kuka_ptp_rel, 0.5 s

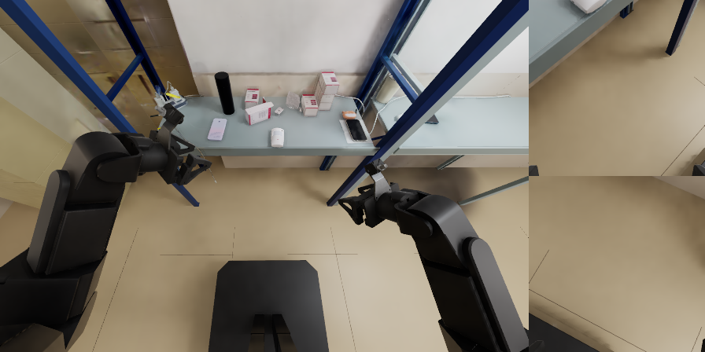R joints 16 23 -3 -128 -30 14 72, 402 -213 210, 56 30 -77, 47 -88 0, 69. L joints 6 -32 -3 124 51 -18 -76, 470 183 300, 52 -52 -67, -71 -71 0, 69. Torso joints 0. Base. Camera 220 26 627, 51 -1 -86, -1 -100 0

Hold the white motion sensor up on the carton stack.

R: GRIP(70.5)
L: GRIP(69.9)
SET_base({forward 24.1, left 2.7, turn_left 0.00})
